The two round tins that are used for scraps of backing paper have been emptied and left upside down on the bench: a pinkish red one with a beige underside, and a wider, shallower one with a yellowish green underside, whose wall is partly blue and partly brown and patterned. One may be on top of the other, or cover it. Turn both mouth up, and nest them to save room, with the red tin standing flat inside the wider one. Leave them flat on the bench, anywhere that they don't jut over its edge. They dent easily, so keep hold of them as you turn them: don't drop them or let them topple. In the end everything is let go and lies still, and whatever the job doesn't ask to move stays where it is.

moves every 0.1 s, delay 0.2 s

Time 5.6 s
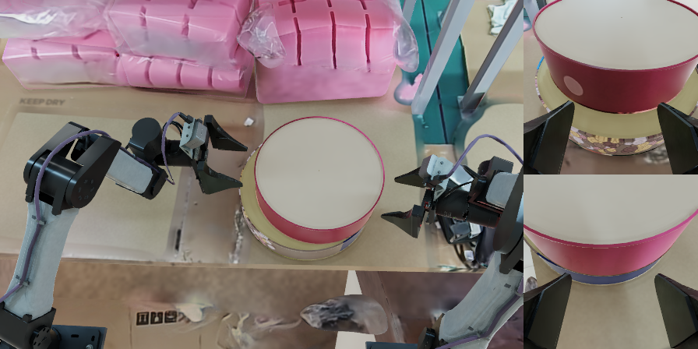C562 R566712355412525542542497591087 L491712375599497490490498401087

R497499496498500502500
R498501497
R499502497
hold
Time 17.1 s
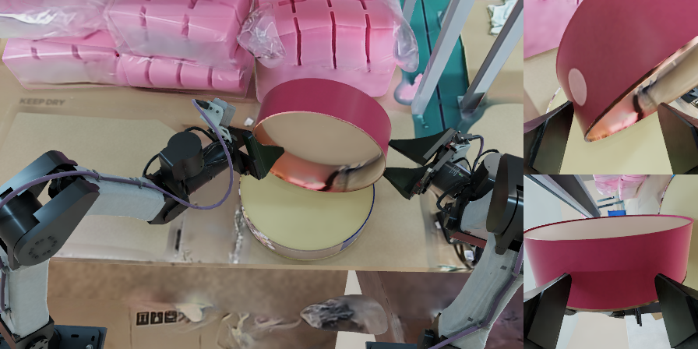C562 R565695370429506570498599490088 L504691378574509566564462433087

R490496503507500495500 L520481467501513497500
R491496503507500495500 L520481467501513497500
R491496503507500495500 L520482467501513497500
R490496503507500495500 L520481467501514497500
R491496503507501495500 L517485474502506501460
R491496503507501495500 L514488481503498504460
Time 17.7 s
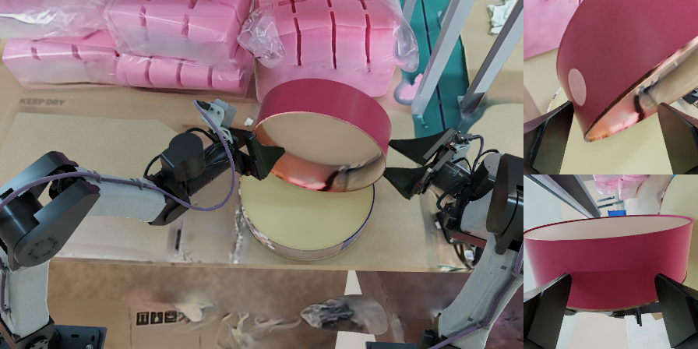C562 R565695370429506570498599490088 L504691378574509567564463433087

R492496503507501495500 L514490484505493506460
R492496503507501495500 L518488483506491506460
R493496503507501495500 L516489487506489507460
R493496503507502494500 L518489489507488506471
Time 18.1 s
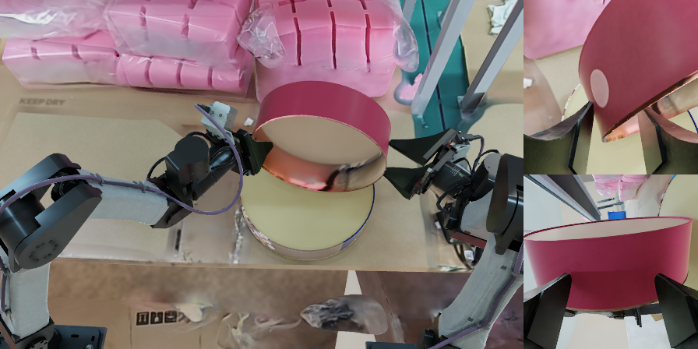C562 R565695370430506571498599490088 L500695382559514579579472446029

R495496503507503495500 L517488491506488504479
R496496504507503495500 L514489494506486503484
R498495505507504494500 L512491495506485503488
R500494506507505494500 L510492496506484503491
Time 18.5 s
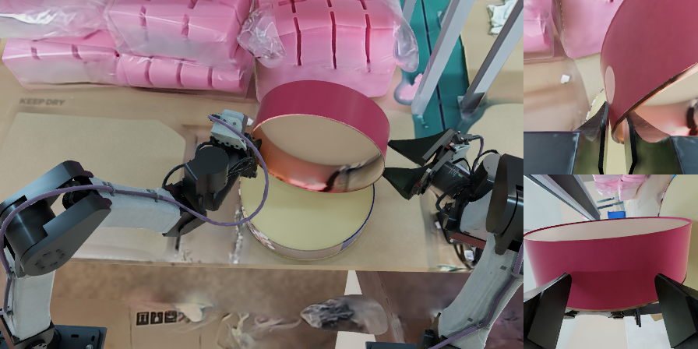C562 R564695370430506571498600490088 L498696383541515590591487461011

R511491507508506494500 L508474501506489500500
R518486505509505494500 L503462505505493501500
R521482502510503494500 L498454509504496500500
R527482501511502494500 L492443513502498500497
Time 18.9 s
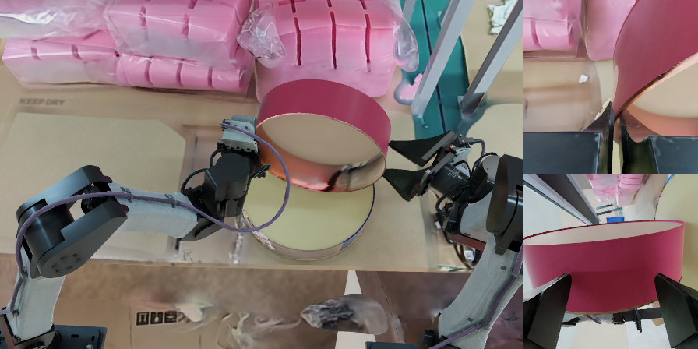C562 R566697370433508574498599487087 L498696384524514596597493477004

R533482500511502494500 L486433515501499500497
R538482502512503493500 L483422517501500499497
R529483504512502493500 L485428516503499495497
R519484506511501493500 L491436512505499492497
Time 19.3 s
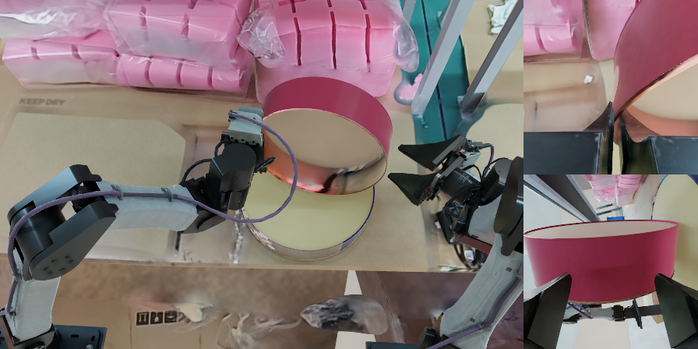C562 R571697368433508573497599487088 L498692385524519595597500476004

R510486507514500489500 L487438511502500495497
R509487510517500484500 L480434513499502499497
R510487511517501485500 L481432513500501497497
R510485511515502488500 L486431512505499493497
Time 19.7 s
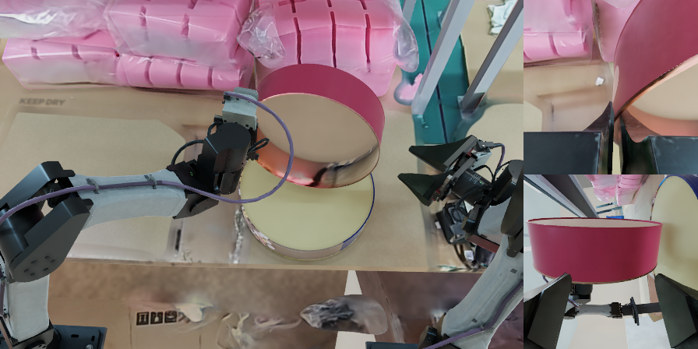C562 R574697367432507573500600491088 L493688388523528593596506474004

R510484511516501487500 L488433510505500492497
R509486512518500484500 L480437510500501497497
R509488513520499480500 L470435512496502500497
R509487512518500482500 L472434513
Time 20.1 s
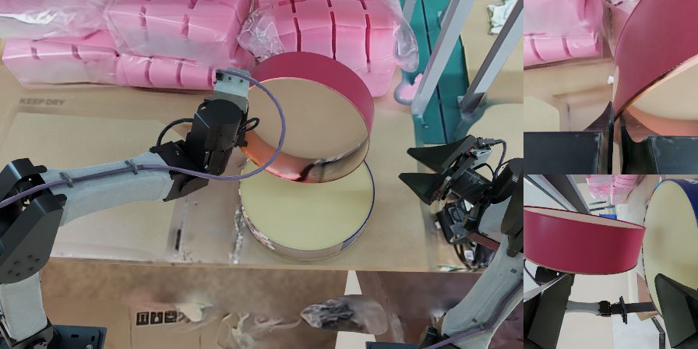C562 R575698368431508572506600495087 L489682391522533592596509474004

R509486511518500483500 L471434512501500497497
R508487512519499481500 L470442508498501499497
R507489513521497478500 L463449507494502502497
R507489513522497478500 L459451507493501502497
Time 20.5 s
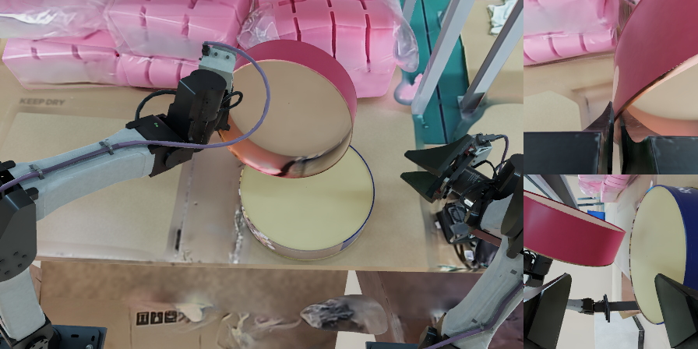C562 R575700368430510571517599503087 L480676395519544588595514473004

R505490512522496477500 L453455507493500502497
R504492510521495478500 L452459505492500503497
R504492510521495478500 L454462502491501503497
R504491510521494478500 L455467501491501503497
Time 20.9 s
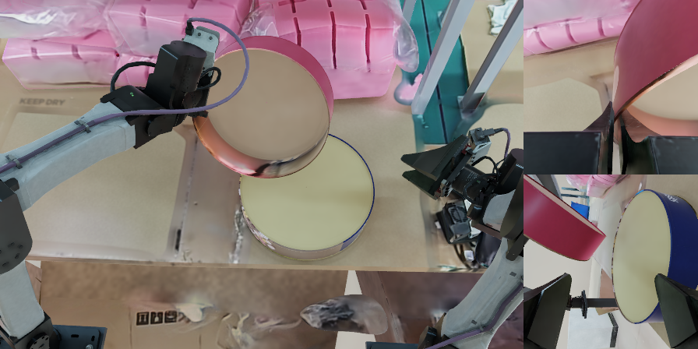C562 R575703369428513569529595512087 L468675398514557581594518472004

R503491509521494478500 L455476500490501503497
R503491509521493478500 L455486499488501504497
R504489509519495482500 L468488497492501503497
R505489509519495483500 L470496498491501503497
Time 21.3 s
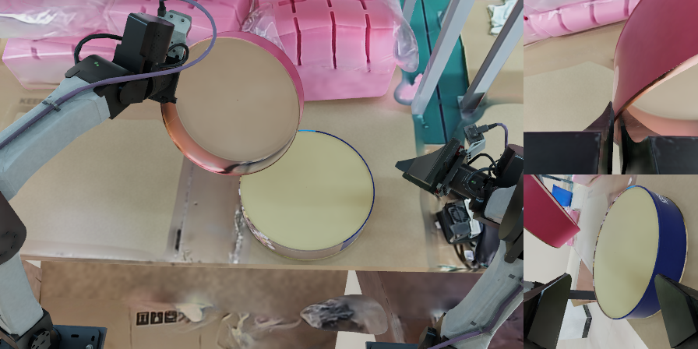C562 R574705368426517565541588524087 L454671400509567573594520471004

R504490508519494483500 L469503497489501503497
R504489508520493481500 L463507499487501504497
R504486509519494484500 L468502500490500503497
R504486508519493484500 L466504498490500503497
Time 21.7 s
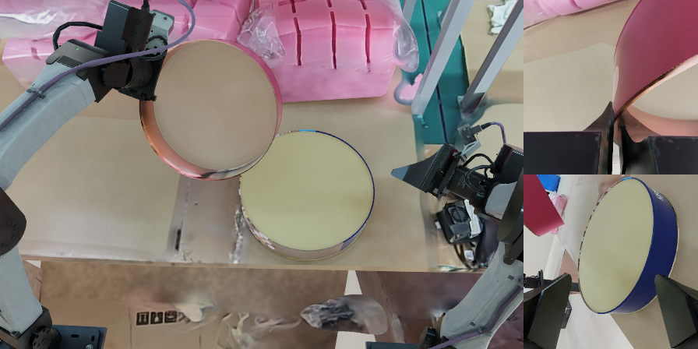C562 R573709367424520561549580534087 L443675400504578563593521468004

R503488507520493484500 L468506495488501502497
R502488507521491483500 L465510495486501502497
R502487507519493486500 L471506495489501502497
R503487507519492486500 L470510492488501502497
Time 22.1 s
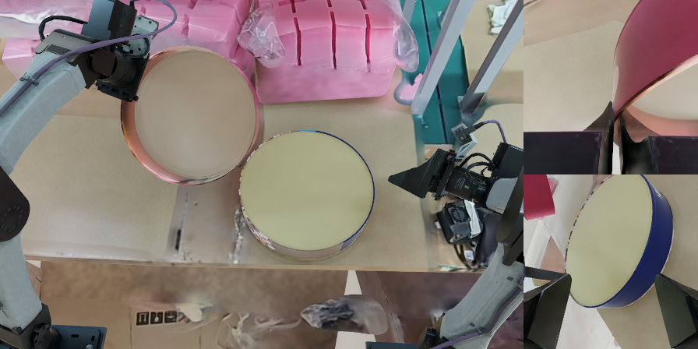C562 R572710366422522558553573543087 L433679401499584554592522468003

R503487506520492486500 L470512489486501502497
R502487506522491486500 L468516489484501502497
R502487506519492488500 L472511490487501501497
R501488506519492488500 L470514486486500501497
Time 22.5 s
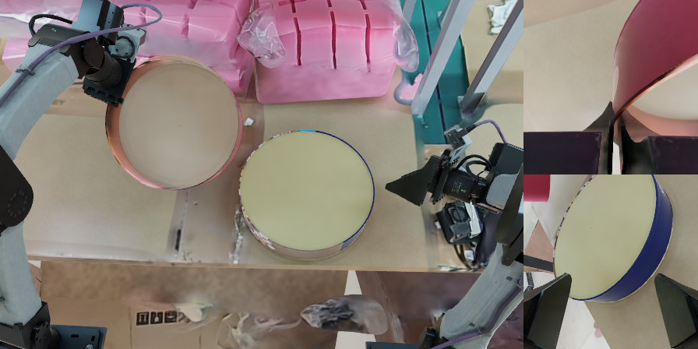C562 R571712364420525554556562555087 L423687401495591542592521467003

R501489506521491488500 L471514484484500500497
R500491504522490488500 L469518484483500500497
R501490505520491490500 L473515484485500499497
R501493505519491490500 L471517480483499499497
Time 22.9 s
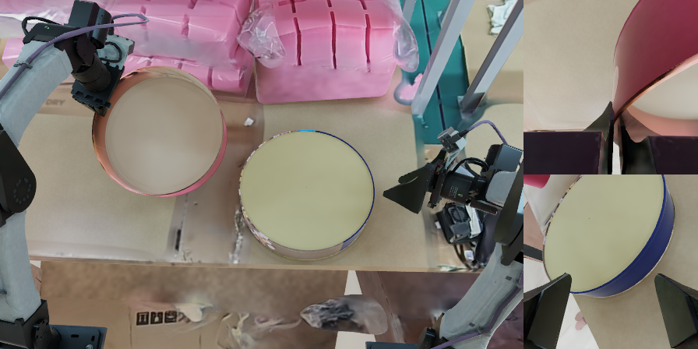C562 R570713362417525550555552565087 L414694401491595530593519467003

R500496504519491490500 L472517478483499497497
R499500502520490490500 L471521478482498496497
R499501502517491492500 L475517477483499496497
R499505502517491491500 L474518475483498496497
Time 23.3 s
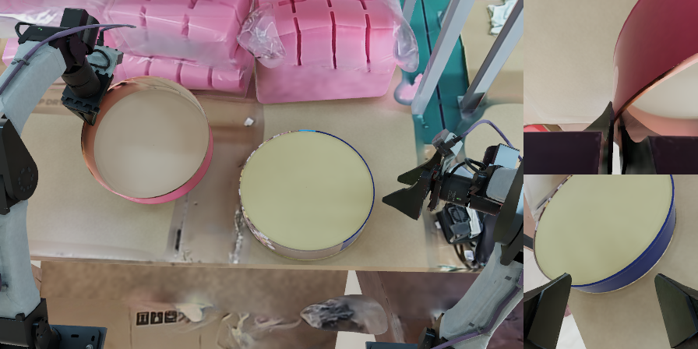C562 R569713360415526546553538576087 L405703400490598518594515469003

R499508501518490490500 L475518473482497495497
R499511500518489490500 L475519472482496493497
R500508502515491491500 L481512474484498494497
R501513501515491490500 L483510473485498494497
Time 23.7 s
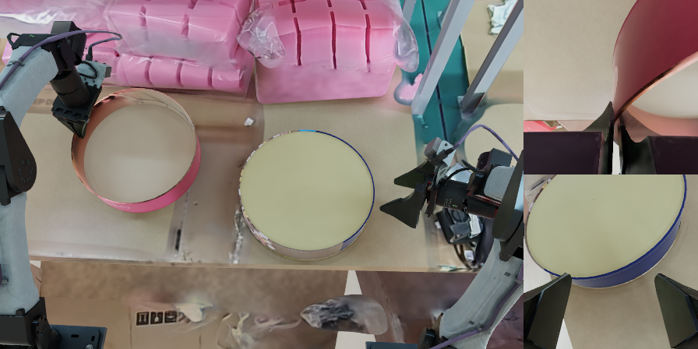C562 R568716359413526542549527583087 L397711398491599508595511472003

R501517500515491489500 L488507473486499494497
R502521499514491489500 L490506475487499493497
R503521500511492490500 L493502476488499494497
R504518502509493491500 L496496477489500495497
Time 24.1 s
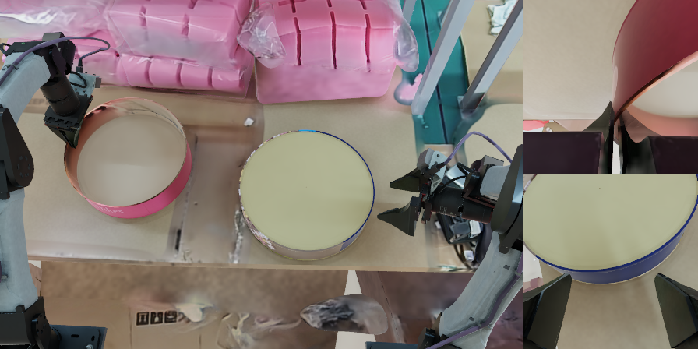C562 R566722356411527537542514590087 L390719396493600500597507477003

R505514504508494492500 L500490478490501495497
R505512504507495493500 L503488479491502495497
R505511503506496494500 L503489479491502495497
R504511503505496494500 L503490478490502496497
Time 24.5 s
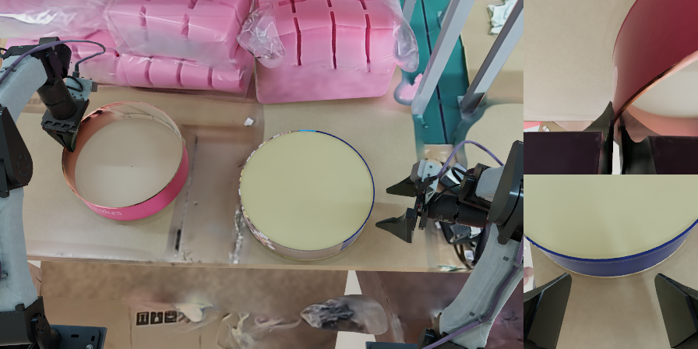C562 R566726355410528534538507592087 L388720396494600498597505478003

R504511503504496494500 L502490479491501496497
R505510504504496494500 L501492481492501497497
R504507504503497495500 L500494484493500498497
R504505504503498495500 L500495487495500499497
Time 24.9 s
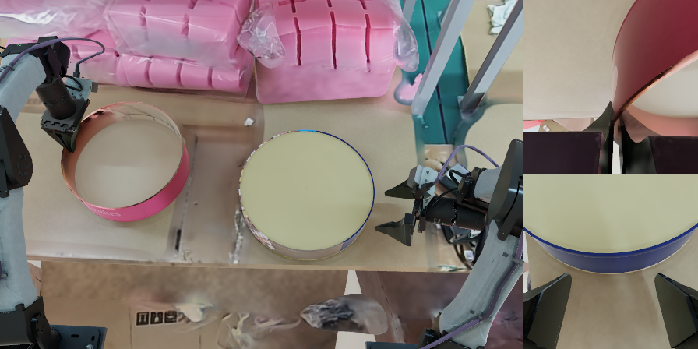C562 R566729355410529533535504593087 L389719393497600495597501476003

R504503504502498496500 L501496492497500500497
R504503504502499496500 L501497496
R504503504502499496500 L501497498
R504503504502499496500 L500498499
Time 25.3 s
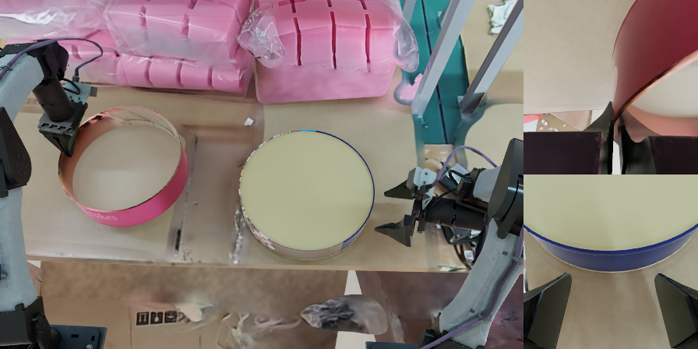C562 R566730355410529532535503594087 L389718390498599490597499476003

R504502504502499497500 L500498500
R504501505502499497500 L500498500
R503500504 L500498500
L500498500
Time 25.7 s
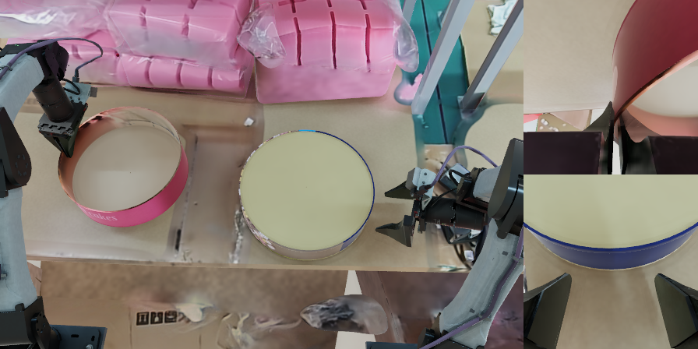C562 R567730355411531532534501594087 L389718390498599490597499476003

hold
L500498500
L500498500
L500498500
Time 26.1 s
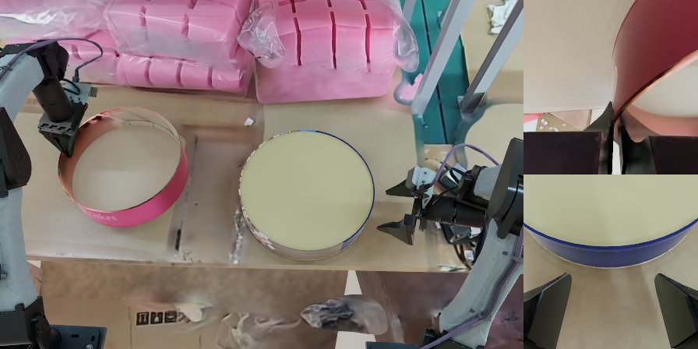C562 R567731356411532532534500594087 L389718390498599490597499476003

L500498500
L500497501
L500497502
L500497503
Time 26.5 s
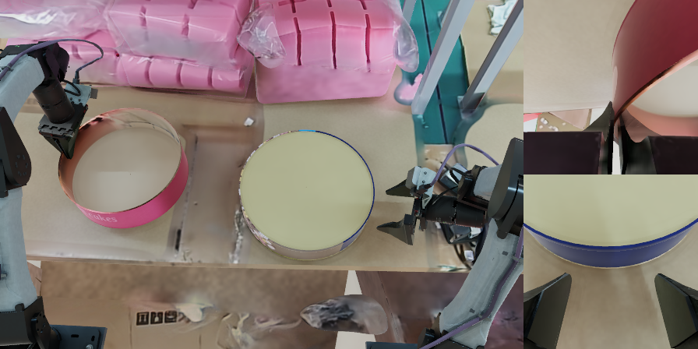C562 R567731356411532532534500594087 L389719389498599489597499476003

L499498503
L499499502
hold
hold
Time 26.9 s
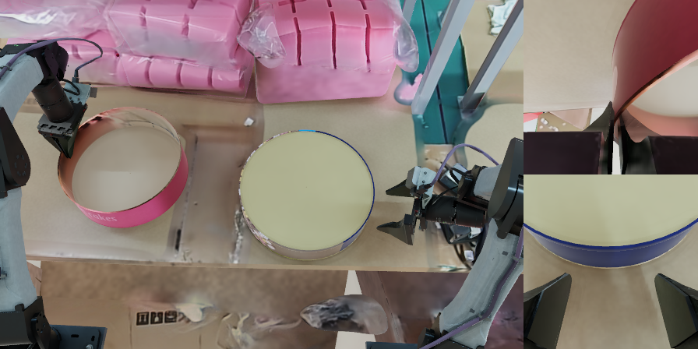C562 R567731356411532532534500594087 L389718390498599489597499476003

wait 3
L499508502500500499497
L500516502
L500524502500500498497
L500530502
L500530501499500497497
L500530501499500497497
L500530501499500497497
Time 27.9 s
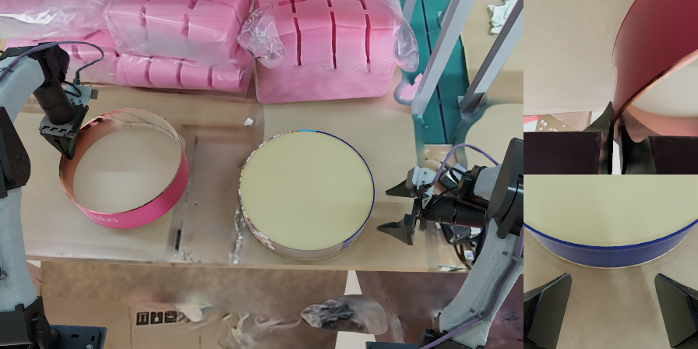C562 R567731356411532532534501594087 L389721390498600490597500476003

L500533499498500497497
L500531498497500497497
L500531498497500498497
L500533497497500499497
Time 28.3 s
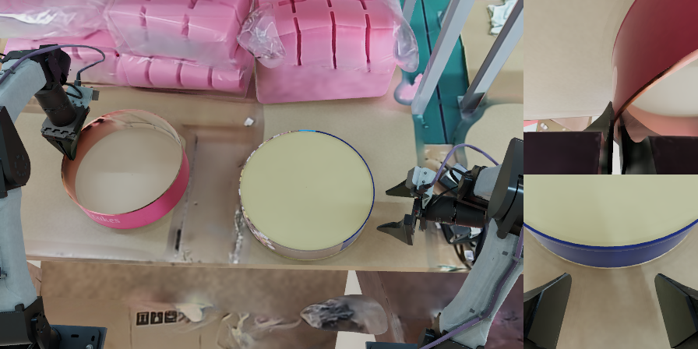C562 R567731356411532532534501594087 L389722391498600492597500476003

L500536496497500500497
L500536495496500501497
L500532496497500501497
L500529497497500501497
